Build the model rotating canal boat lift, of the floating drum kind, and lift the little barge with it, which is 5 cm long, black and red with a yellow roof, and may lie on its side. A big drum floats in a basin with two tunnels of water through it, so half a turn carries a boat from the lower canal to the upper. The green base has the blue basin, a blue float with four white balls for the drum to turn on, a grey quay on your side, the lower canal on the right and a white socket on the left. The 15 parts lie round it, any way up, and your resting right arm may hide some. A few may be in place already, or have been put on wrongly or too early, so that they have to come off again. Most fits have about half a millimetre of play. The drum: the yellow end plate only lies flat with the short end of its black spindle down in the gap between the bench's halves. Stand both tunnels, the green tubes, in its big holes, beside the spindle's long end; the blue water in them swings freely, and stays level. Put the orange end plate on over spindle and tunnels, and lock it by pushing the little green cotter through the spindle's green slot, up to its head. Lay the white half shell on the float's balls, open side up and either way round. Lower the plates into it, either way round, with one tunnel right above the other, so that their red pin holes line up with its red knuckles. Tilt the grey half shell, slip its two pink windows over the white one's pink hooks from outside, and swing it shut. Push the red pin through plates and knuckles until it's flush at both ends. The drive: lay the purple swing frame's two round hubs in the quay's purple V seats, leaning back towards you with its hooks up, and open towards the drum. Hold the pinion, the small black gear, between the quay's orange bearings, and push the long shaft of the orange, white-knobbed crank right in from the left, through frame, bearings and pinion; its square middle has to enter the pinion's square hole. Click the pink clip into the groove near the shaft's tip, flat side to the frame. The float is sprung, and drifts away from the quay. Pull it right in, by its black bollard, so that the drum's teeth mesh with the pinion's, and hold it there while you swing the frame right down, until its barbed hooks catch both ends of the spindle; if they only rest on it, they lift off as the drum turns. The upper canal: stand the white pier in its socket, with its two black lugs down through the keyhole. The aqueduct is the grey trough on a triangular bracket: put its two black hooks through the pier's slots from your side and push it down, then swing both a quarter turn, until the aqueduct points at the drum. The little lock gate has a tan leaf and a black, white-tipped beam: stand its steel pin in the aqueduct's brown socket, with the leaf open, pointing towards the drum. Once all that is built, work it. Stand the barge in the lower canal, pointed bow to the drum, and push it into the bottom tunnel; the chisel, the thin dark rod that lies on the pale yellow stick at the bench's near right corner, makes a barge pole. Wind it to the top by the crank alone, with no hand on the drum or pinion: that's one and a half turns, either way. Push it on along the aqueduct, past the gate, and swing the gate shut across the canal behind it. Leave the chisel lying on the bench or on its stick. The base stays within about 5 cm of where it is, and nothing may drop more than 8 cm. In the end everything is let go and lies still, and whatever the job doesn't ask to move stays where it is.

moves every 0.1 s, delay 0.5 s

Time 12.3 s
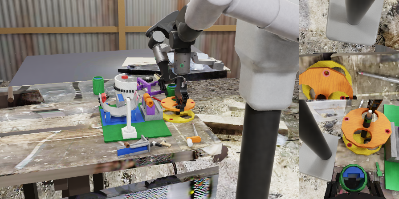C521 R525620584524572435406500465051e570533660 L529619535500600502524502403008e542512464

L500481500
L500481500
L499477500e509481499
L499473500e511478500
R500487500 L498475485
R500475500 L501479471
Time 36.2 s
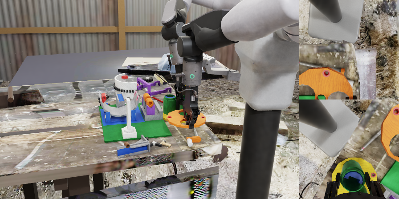C521 R535614546518597484430501429051e539519628 L532615492500600502523502403008e569515427

hold
hold
R500502501
R500504502
R500506502
R500507501
R500505500
R500503500
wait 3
R499503500
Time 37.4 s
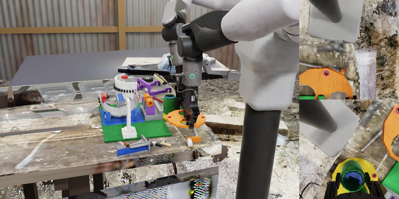C521 R535616546518597484429501429051e539519629 L532615492500600502523502403008e569515427

R499502500
hold
R499500500499499500514
R499500500499499500506
R500500501500500500505
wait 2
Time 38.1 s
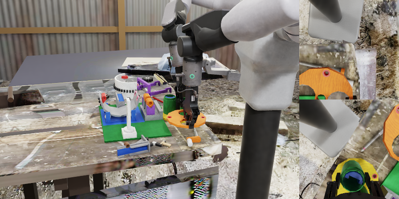C521 R535616546518597484430501429051e538520628 L532615492500600502523502403008e569515427

hold
R498490502
R496479504
R493472504
R493471503
R493473506499507498500
R492476509498514496500
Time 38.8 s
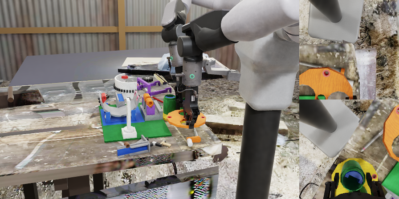C521 R535616546519597483430501428057e539519629 L532615492500600502523502403008e569515427

R488481516497518496500 L503493514500493500494
R487485520497518496500 L506485529500485500494e486495511
R488489525497517495500 L506479538499484501494e481489518
R488492529497517495500 L507478541500484500494
R486494532497518495500 L507477542500484500494
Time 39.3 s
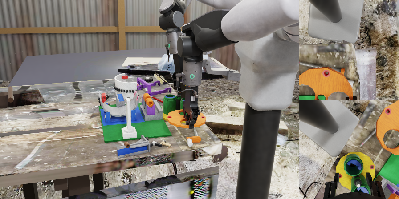C521 R533604549520596482426503433057e543515633 L532615492500600502523503403008e569514428

R486496534497518494500 L506476543500483501494
R488497528498515495500 L507478543499484501494
R490498522499512497500 L507480543500484501494e480482536
R492497517499509498500 L505483541500484501494e481485536
R493498516498509497500e512498508 L503485538499484501494
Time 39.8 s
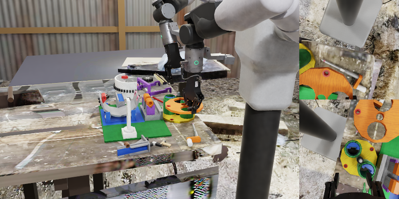C521 R528598561521593471410507458057e553517646 L535608508500600503550502414008e562511435

R493497516498509497500e512497507 L505491537500483501494
R491496518499509498500 L506496534500483500494
R492496515499508498500 L506504528500483499494
R494497512499507498500 L504509525501483500494
R496498507499505499500 L505517517501483499494e486518518
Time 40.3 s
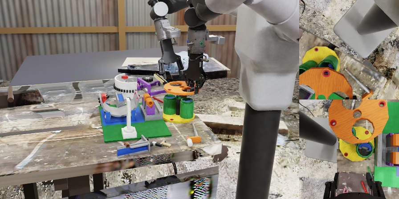C521 R524597572521591464403513478057e562520654 L539598528500600502575501434008e552505450

R497498505499503499500 L505522513501483499494e493499521
R499499503 L500520504499490500494
L497516499498497501494
L499512500e500494508
Re500494499 L501511500e502488510
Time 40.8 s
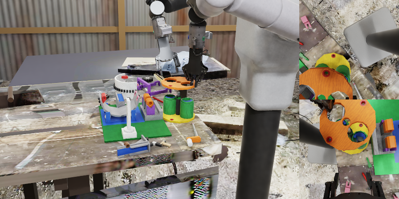C521 R521596579519589460402516490057e567521657 L541599542499600502593502462008e543510462

Re500494499 L497506499
L498504499
Le503490506
Le503490505
L497499499
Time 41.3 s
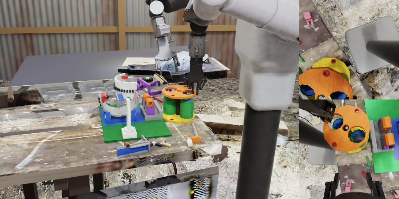C521 R520596580519589459402517492057e568521658 L542607544500600502597500474008e541511468

hold
hold
hold
L499502500
L499504500
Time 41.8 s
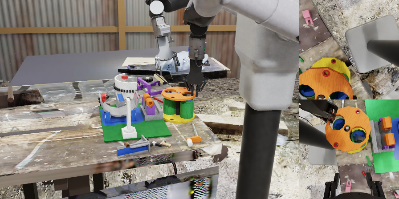C521 R520596580519589459402517492057e568520657 L542609544500600502597501474008e542506470

L500505500e504487510
L501505500500501500494e506482513
L498504498
L499505499
L500505500
L500506500e503491510
L500504500e504488511
L498501498
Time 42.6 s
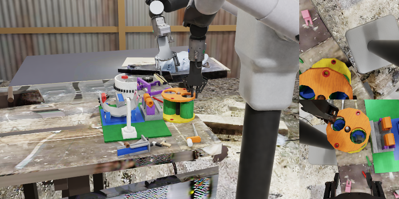C521 R520596580519589459402517492057e568520657 L542610544500600502596501474008e543503473

hold
hold
hold
hold
hold
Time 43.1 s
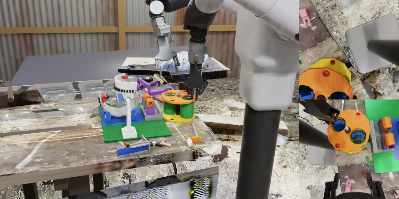C521 R520596580519589459402517492057e568520657 L542612544500600502596501473008e544500476

L500501500
L500501500500500500514
L500501500500500500506
L501500500
hold
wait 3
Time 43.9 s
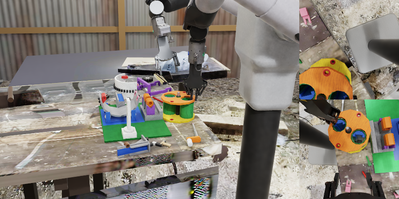C521 R520596580519589459402517492057e568520657 L541612544499600502596501473012e544500476

L501489501
L500478500
L498471501e515477497
L498470500e517476497
R496510495505496503484 L495474497508502503500
R493519491509491507484 L492478494515503504500
R494524488512488507470 L488490484518502504500
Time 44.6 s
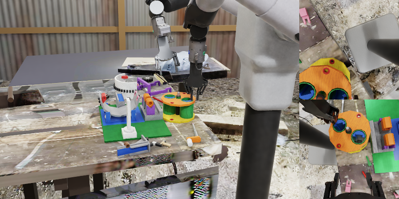C521 R520596580519589459402517492057e567519657 L542610544500600501596501473013e546498475

R496525487512488506478 L484500478518502504500
R495525487512488507487 L480512470518501502500
R495525488511488507500 L478518466518502501500
R497525490511488506500 L476526462518501501500e529553438
R497525491512488506500 L474529460518500502500e531561444
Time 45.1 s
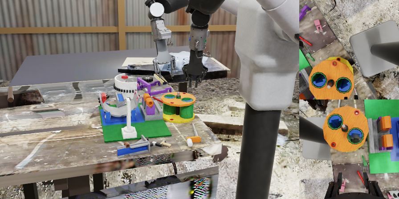C521 R517600578515593467402511486039e562517653 L539598542496599516595509470013e554493463

R498525494512488507500e478506475 L479527467515499500500
R499525496512488507500e480509477 L483522473511499499500
R503521496506493503500 L485517479509500500500e516533483
R504516496502497500500 L486516479508500501500e515534485
R502512500 L487513483509500501500
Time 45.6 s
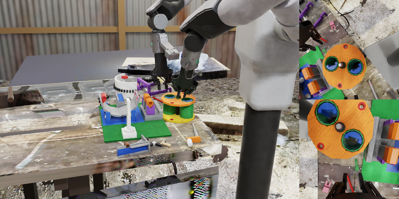C521 R513612573507599489405503468023e550514641 L527604528490588547591527469013e566507434

R501510501 L488512483508500501500
R501507501 L489510485507500501500
R501505500 L491510486506500500500e505517496
R500502500e500507503 L493509489504500500500e505516497
Re501507504 L494507491504500500500
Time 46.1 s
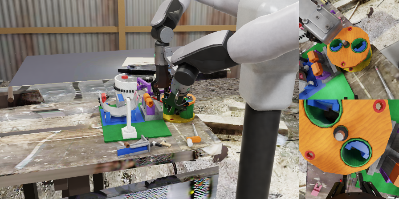C521 R513621571500600502410501456023e542517633 L519612517490577563590534473013e575525422

L497504494
L497504495
L499502498
hold
hold
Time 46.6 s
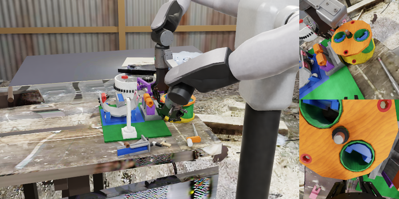C521 R513624571500600502410501456023e541519633 L514616511489569572589539476013e577531420

hold
R500508501
R500516501500501500500
R501516501
R502513501
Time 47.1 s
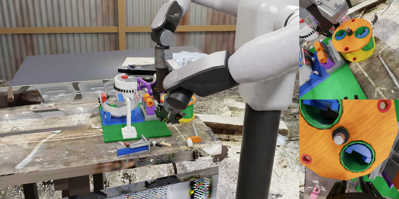C521 R513624571500600502410501456023e541520633 L513617510489568572589539477013e577532420

R501507503
R500503505
R499501506
R499500507e504504508
R503500506e505504509
R509500504
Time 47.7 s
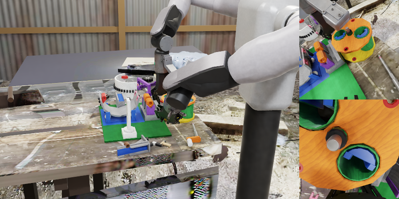C521 R513629572500600502410501457022e541523633 L513617510489568572589539476013e577532420

R511500504
R509500504
R505500502
R502500501
R496500500
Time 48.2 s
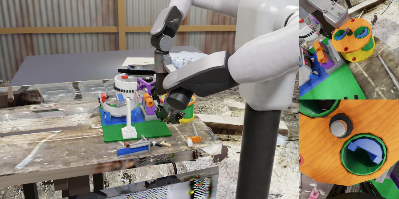C521 R513630575500600502410501457022e542524636 L513617510489568572589539476013e577532420

R492500499
R493500499
R496500501
R497500504
R497500505
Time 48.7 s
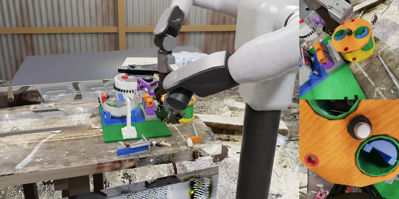C521 R516630576500600502410501457022e543524638 L513617510489568572589539476013e577532420

R496499506
R496499506e504504506
R497500506e504504506
R500501502
hold
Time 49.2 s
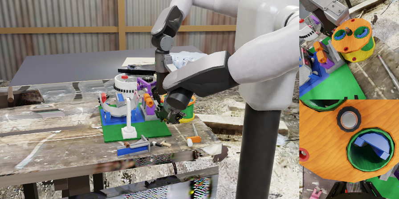C521 R513630576500600502410501457022e543524637 L513617510489568572589539476013e577532420

hold
hold
R501501501500502500500
R501501503500504500500
R501502502499503500489
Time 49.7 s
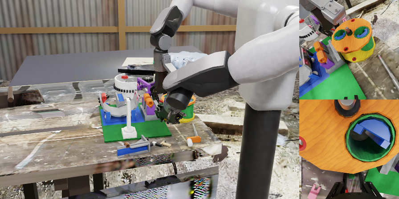C521 R512629579500600502410501457022e544525639 L513617510489568572589539476013e577532420

R501502500499501500489
R501501499500500500481
R501500499500500500486
R501500499500500500490
R501500499500500500490
R501500499500500500490
hold
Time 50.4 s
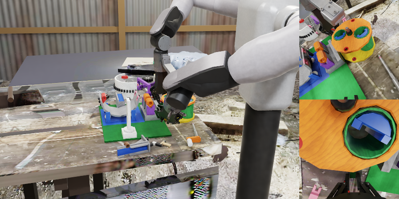C521 R512630580500600502408501461012e545525640 L513617510489568572589539476013e577532420

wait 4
R500489499
R500478499
R500461498500507501490
R503450498500515501490
R507446494499517502490
R511447491499517502490
R517454489499517502490
R519460487499517502490
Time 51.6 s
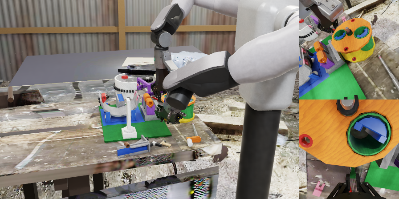C521 R513625579501600503407502463011e546523641 L513617510489568572589539476013e577532420

R522471486500517502490
R522478485500517502490e512447481
R521488489502518502490e512444475
R521495489502521503490e510452474
R520508488503523502490e504459469
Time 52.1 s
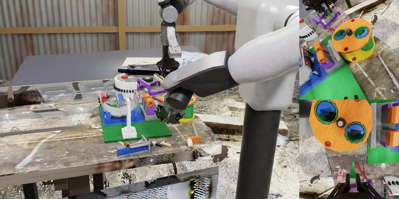C521 R520601576501600502400501494011e551514643 L513617510489568572589539476013e577532420

R519519487503525502490e500462461
R513517494503519502490e500472469
R506520499504516502490e497481472
R501520499503510501490
R500518497501507500490
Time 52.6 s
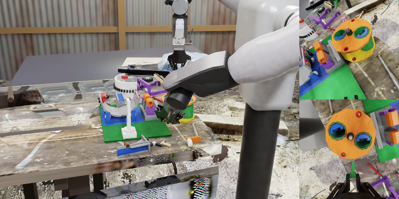C521 R530595568501600499402501519011e554500637 L513617510489568572589539476013e577532420

R500515497500506500490
R499512498500505500490
R499509499500504500490
R498507498e493510502
R498506497e492512504
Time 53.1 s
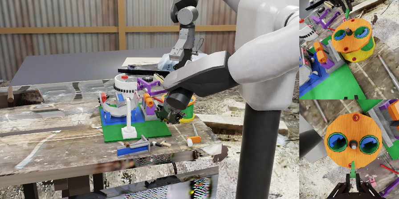C521 R535604564500600502410499543011e552491625 L513617510489568572589539476013e577532420

R499506495
R498505496
R496505496
R497503497
R498502498e496507503
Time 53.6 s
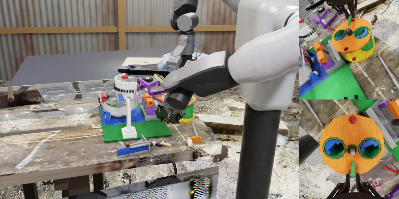C521 R534609563500600502413498549011e549493622 L513617510489568572589539476013e577532420

R498500499e497506504
hold
hold
hold
hold
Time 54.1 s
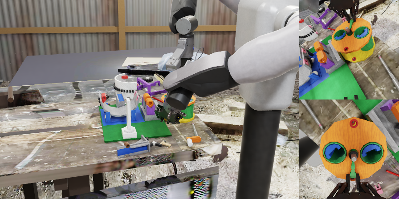C521 R534611562500600502413499549011e547495621 L513617510489568572589539476013e577532420

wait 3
R498500496
R497501492499500501490
R496501491
R496501492
R495500492
R496500492
R496500493e496505497
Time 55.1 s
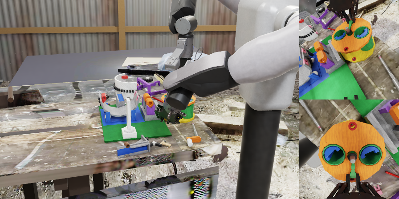C521 R533611560500600501413499549011e546497622 L513617510489568572589539476013e577532420

R496500494e496505497
R496500493
R496500494
R497500496
R498500498
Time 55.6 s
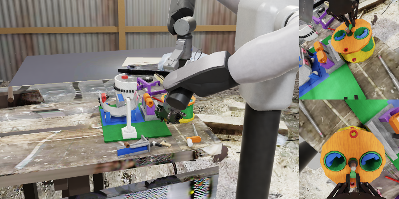C521 R532612557499600501413499549011e544497618 L513617510489568572589539476013e577532420

hold
hold
R499500498
R499500498501501500490
R499500498
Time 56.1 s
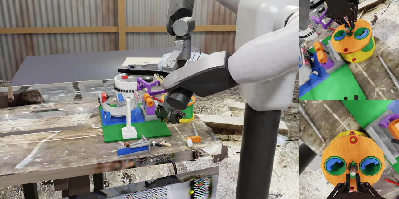C521 R530612555499600501413499549011e543498617 L513617510489568572589539476013e577532420

hold
hold
hold
hold
R500499500500500500514
R500500500500500500506
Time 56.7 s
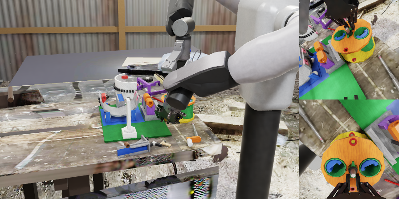C521 R530612554500600502413499550011e542498615 L513617510489568572589539476013e577532420

hold
hold
hold
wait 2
R501480500500500499504
R500460499
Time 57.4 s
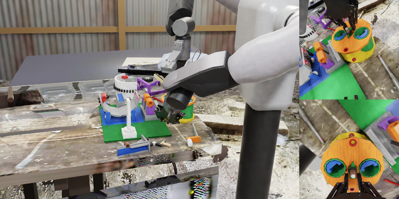C521 R530612554499600502413498550017e543497616 L513617510489568572589539476013e577532420

R492461503495503507506
R489473509490507513500e532481533
R488484524489508513505e533498551 L490488510501493498511
R483488534489508513500 L479476519502487496511
R480494542488509511505 L474466525503487497507
R478498546489509510500 L474464525502487497500e492498504
R477502548489509509505e549576569 L479472521501489498500e493500504
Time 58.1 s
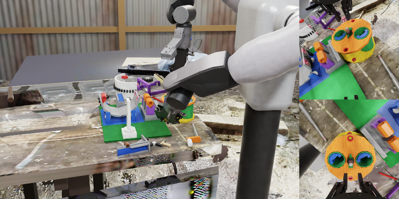C521 R529600554495600497415497553022e550493622 L513617510489568572589539476013e576532420

R477503547489509509500e554587559 L485480518502492499500
R478507546488509507505 L489488513501493498500
R478509545489508507500 L490489512501493498500
R475510547490509508506 L490493513501493498500
R474510547490509508500 L491498514501493498500
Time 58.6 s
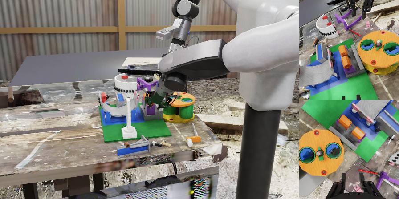C521 R518596574471594483424488564028e569505650 L502605518478567571595533498023e574531422

R473511547489508508505 L493501512501494498500
R473513548490508508500e529510499 L496502510501495498500
R472515548490509508500e519497500 L497501506500496499500
R473520549491509508500 L498501505
R479520539492508507500 L499500503
